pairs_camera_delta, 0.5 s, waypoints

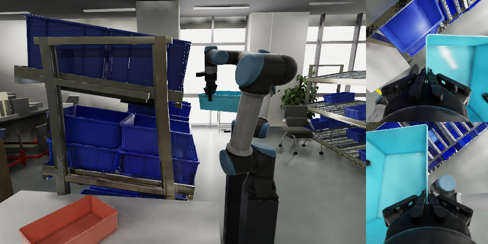R 401 -180 1390, -34 86 39, 63 -10 77, 3. L 171 -148 1286, 4 93 36, 63 -30 72, 3. Camera 718, 0 -98 -22

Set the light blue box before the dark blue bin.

R: position x=+1 y=-7 z=+10 rotation rx=-0.3 ry=-0.1 rz=+0.4 grip=-3 | L: position x=+2 y=-6 z=+7 rotation rx=+0.1 ry=+0.1 rz=+0.0 grip=-3
